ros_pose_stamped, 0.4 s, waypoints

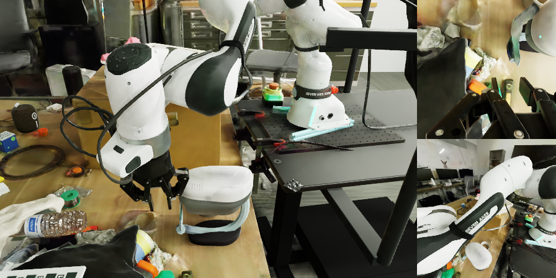R 530 485 188, -7 -18 -98, -100 3 6, 36. Camera 496 1032 659, -11 -86 -50, -99 13 0
pose: {position: {x: 0.5297, y: 0.4846, z: 0.1882}, orientation: {x: 0.696, y: -0.711, z: 0.041, w: 0.088}}
gripper: {position: 0.0357}

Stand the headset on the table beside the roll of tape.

finished: true
